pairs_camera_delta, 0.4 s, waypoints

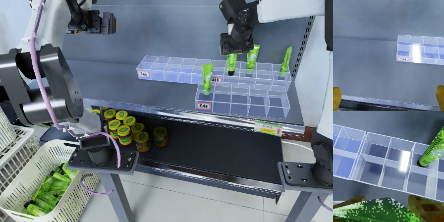R 241 -219 858, 10 14 98, 99 -6 -9, 38. L -222 -266 743, 17 -13 98, 98 5 -16, 93. Camera 1016, -8 -77 -64

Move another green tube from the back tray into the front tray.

R: position x=-27 y=+4 z=-31 rotation rx=+4.6 ry=-11.4 rz=-6.2 grip=-38 | L: position x=+0 y=+0 z=+0 rotation rx=+0.1 ry=+0.0 rz=+0.0
